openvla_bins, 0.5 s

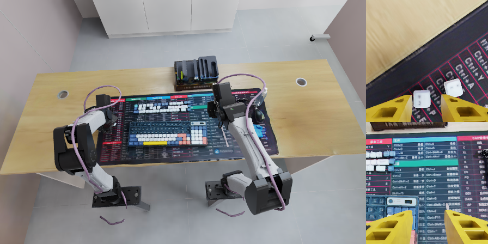R 145 -61 850, -1 -16 99, 100 -6 0, 30. L -393 15 1011, -35 18 92, 52 -78 35, 25. Camera 936, -1 -45 -89

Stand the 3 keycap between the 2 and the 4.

128 128 128 128 128 128 81 128 134 136 120 128 126 69
